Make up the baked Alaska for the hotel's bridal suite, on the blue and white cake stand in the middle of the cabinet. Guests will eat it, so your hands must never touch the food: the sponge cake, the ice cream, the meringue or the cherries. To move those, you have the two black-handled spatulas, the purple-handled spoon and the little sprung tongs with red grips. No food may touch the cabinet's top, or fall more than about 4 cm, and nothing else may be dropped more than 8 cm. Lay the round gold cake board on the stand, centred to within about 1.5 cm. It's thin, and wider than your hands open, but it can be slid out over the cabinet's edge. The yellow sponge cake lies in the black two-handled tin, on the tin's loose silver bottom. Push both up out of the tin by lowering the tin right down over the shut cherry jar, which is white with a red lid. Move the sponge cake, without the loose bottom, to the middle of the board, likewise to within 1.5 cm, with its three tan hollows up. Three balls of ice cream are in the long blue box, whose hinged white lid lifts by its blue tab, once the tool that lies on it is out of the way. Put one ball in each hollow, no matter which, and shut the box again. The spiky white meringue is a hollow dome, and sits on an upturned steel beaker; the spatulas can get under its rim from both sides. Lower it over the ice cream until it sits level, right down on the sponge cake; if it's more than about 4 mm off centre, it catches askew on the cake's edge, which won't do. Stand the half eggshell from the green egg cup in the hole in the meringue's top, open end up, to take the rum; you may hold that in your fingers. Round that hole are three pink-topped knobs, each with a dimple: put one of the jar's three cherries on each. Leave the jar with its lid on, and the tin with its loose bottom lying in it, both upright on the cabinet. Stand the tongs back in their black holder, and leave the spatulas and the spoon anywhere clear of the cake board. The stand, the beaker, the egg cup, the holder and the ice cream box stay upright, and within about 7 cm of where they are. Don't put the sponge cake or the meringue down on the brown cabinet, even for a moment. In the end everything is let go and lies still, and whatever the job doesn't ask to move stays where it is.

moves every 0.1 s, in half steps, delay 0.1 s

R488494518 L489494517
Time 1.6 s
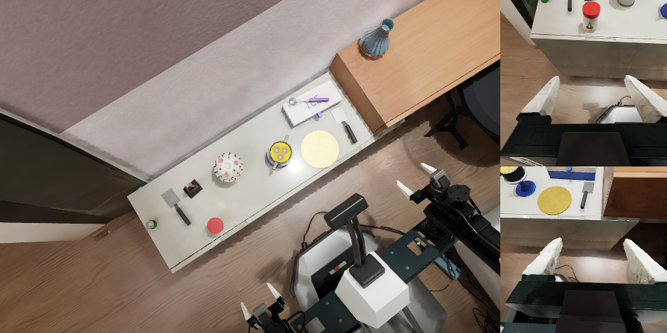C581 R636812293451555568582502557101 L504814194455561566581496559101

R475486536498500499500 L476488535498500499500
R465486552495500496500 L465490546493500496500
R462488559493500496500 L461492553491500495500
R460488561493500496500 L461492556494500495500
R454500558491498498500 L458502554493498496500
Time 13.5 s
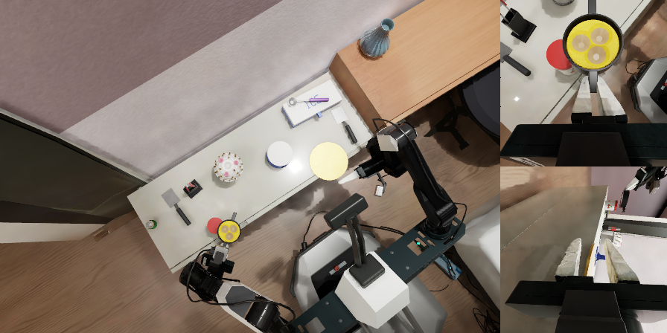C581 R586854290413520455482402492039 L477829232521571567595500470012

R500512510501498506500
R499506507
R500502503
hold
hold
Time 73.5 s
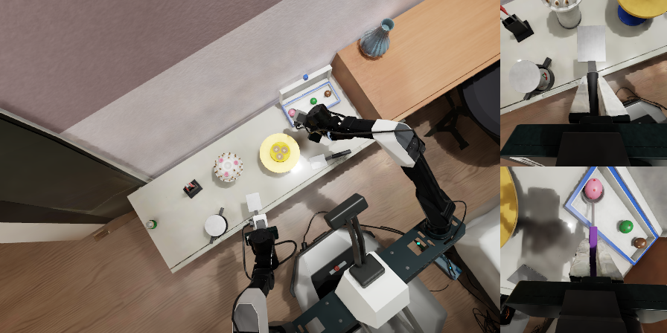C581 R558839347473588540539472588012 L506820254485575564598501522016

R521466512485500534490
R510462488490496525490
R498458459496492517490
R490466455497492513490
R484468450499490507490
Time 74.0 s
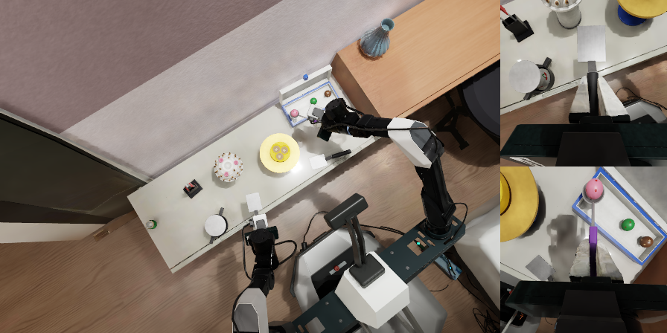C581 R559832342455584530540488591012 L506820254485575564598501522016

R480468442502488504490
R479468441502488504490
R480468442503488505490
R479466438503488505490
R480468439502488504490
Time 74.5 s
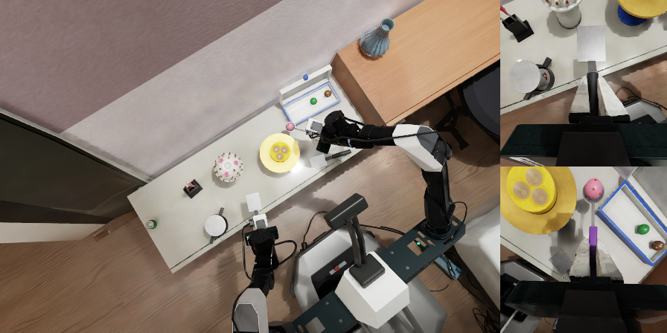C581 R555827330451583528533488594012 L506820254485575564598501522016

R481470445502488504490
R485474452502490504490
R487478456500490503490
R490480465503492503490
R492482475503494503490
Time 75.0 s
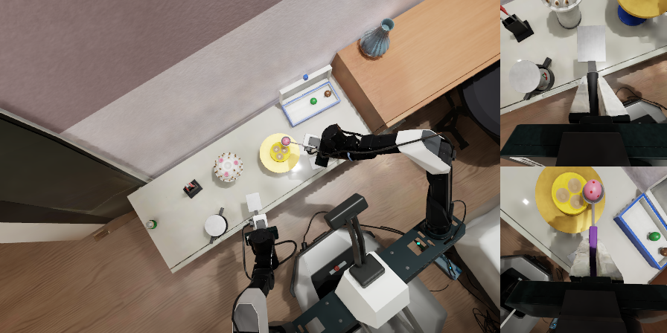C581 R551822318448582524525487596012 L506820254485575564598501522016

R494486479
R494486485500496503490
R494488485
R496488486
R496490486502496501490
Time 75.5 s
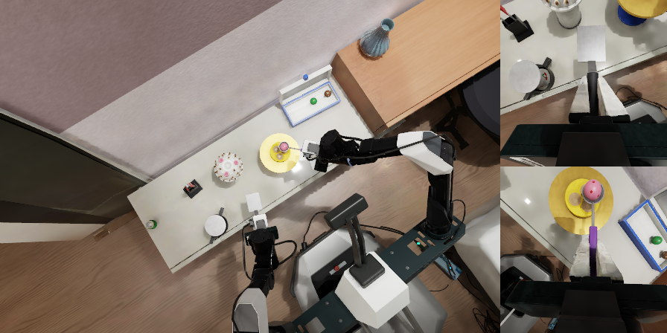C581 R549819313446581523522487597012 L506820254485575564598501522016

R496490486
R499492492
R501494496
R502494501
R502496501
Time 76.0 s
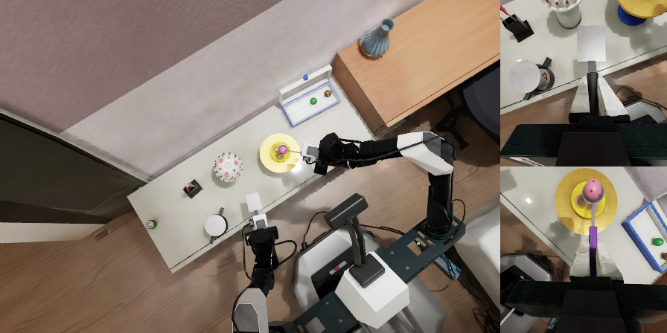C581 R549818311446581523521487597012 L506820254485575564598501522016

R502496501
R500496500
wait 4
R498510499507500495490
R498522499513500490490
R495532493520500488490
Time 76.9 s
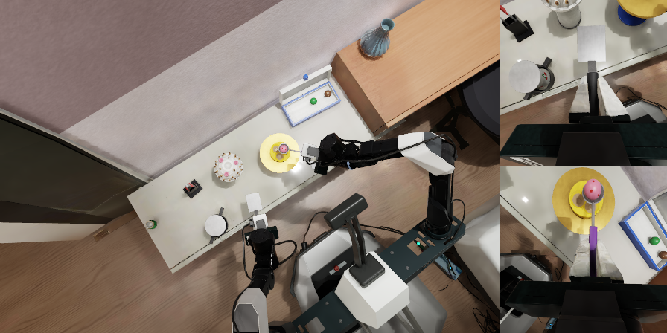C581 R549819312448581527521481596012 L506820254485575564598501522016

R496536489523500485490
R496530486519498487490
R493516486521498487490
R493506489528500485490
R490504484532498483490
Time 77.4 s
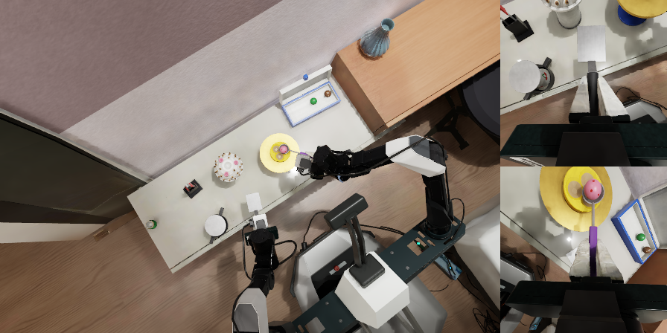C581 R549823311459579546518457589012 L506820254485575564598501522016

R490504484532498483490
R490506484531498484490
R491506485528498485490
R494506485524498486490
R493504486523498488490
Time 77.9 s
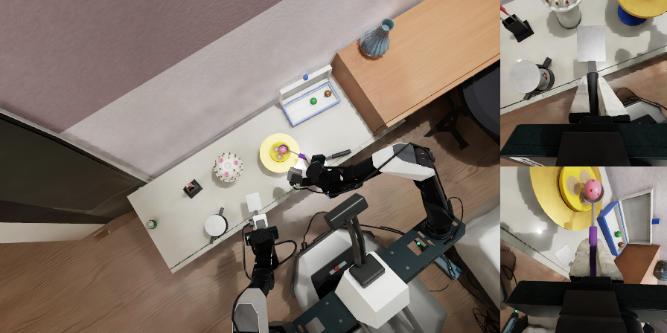C581 R548822310469569565510434574012 L506820254485575564598501522016

R495504488519498490490
R496506489515500491490
R498506493508500496490
R497506495
R498504496
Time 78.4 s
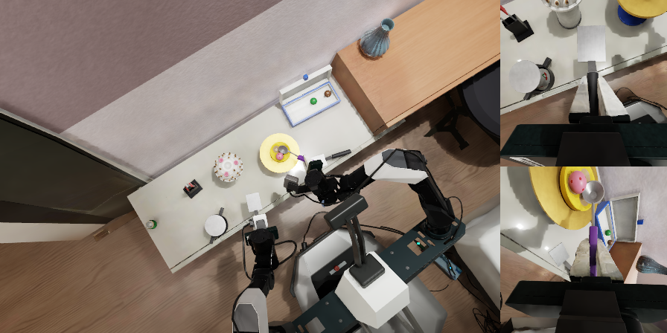C581 R548822308473562574505424565012 L506820254485575564598501522016

R497504497
R498504499
R498504499
R498504499
hold
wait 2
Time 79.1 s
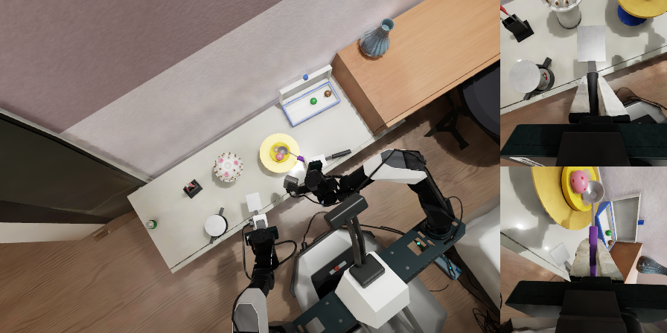C581 R547823308473562574505424565012 L506820254485575564598501522016

hold
R507492511501500498490
R511486522504500498490
R512470526493502505490
R513458529481504513490
R524454546481506510490
